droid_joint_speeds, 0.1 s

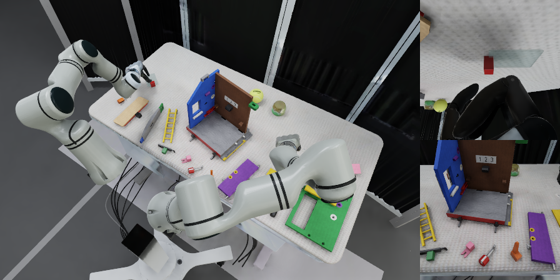R joints 56 -56 9 -104 -11 28 -77, 420 -287 97, -27 -6 -96, 86 43 -27, 38, tips -18 94 114, -33 126 135, -29 87 77, -41 86 60, -60 81 54. L joints -53 -83 -8 -70 -19 60 19, 497 449 54, 59 -41 -70, 57 82 1, 34, tips 18 93 114, 42 120 139, 36 84 80, 48 85 63, 64 81 53. Camera -136 -338 976, 46 31 -83, 57 -82 0

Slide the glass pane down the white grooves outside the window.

[0.00, 0.00, 0.00, 0.00, 0.00, 0.00, 0.00, 0.59, 0.000, 0.000, 0.000, 0.000, 0.000, 0.000, 0.000, 0.000, 0.000, 0.000, 0.000, 0.000, 0.000, 0.000, 0.000, 0.00, -0.05, 0.00, 0.06, 0.01, -0.01, 0.00, 0.67, 0.000, 0.000, 0.000, 0.000, 0.000, 0.000, 0.000, 0.000, 0.000, 0.000, 0.000, 0.000, 0.000, 0.000, 0.000]
